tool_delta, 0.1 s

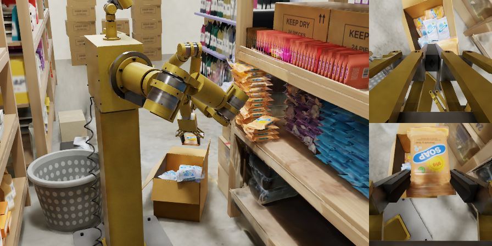R 35 780 1852, 12 82 56, 98 -1 -19, 68. L 22 677 1947, -11 98 19, 90 18 -41, 0. Camera 687, 0 34 94, 100 0 0

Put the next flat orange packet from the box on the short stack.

R500504499500500500459 L500500500500500500500
